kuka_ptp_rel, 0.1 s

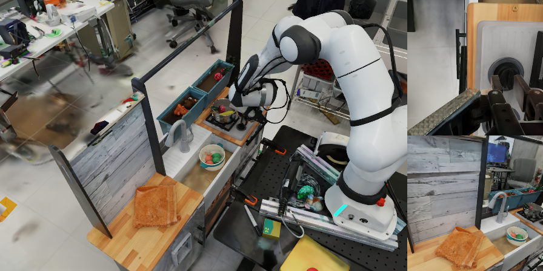R joints -21 51 -3 -113 28 169 35, 526 -257 182, 11 1 -99, 99 7 11, 21. Camera 88 700 1267, 38 -54 -75, -82 -57 0

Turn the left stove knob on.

PTP_REL {A1 -0.08, A2 0.49, A3 0.07, A4 0.33, A5 -0.10, A6 0.15, A7 -0.18}
GRIP(20.7)
